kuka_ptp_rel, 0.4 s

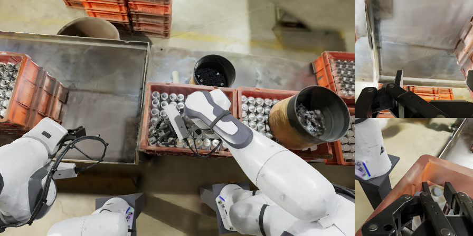R joints 9 -11 18 -145 74 112 50, 307 74 239, -31 81 -49, 94 35 -1, 27. L joints 2 -63 8 -161 6 126 4, 349 361 360, 48 1 -88, 1 100 2, 88. Camera 169 27 1027, 27 -8 -96, -10 -99 5

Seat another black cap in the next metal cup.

R: PTP_REL {A1 -0.02, A2 -0.08, A3 0.10, A4 -0.09, A5 0.12, A6 0.08, A7 0.04}
R: GRIP(26.2)
L: GRIP(88.4)
